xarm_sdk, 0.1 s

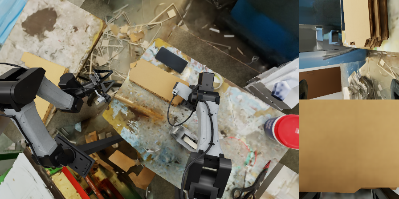R 478 -29 16, -1 33 -95, 100 3 0, 55. L 376 329 92, 83 -43 -35, -36 6 -93, 91. Camera 361 -26 807, 2 19 -98, 51 -85 -15
right.set_servo_cartesian([477.6, -28.7, 15.9, -179.9, -19.0, 91.7])
right.set_gripper_position(476)
left.set_servo_cartesian([375.6, 329.2, 92.5, -110.5, -6.0, -114.9])
left.set_gripper_position(790)

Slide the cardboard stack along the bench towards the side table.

right.set_servo_cartesian([471.7, 13.4, 20.8, -180.0, -22.0, 93.2])
right.set_gripper_position(480)
left.set_servo_cartesian([375.7, 329.2, 92.4, -110.4, -5.9, -115.0])
left.set_gripper_position(795)
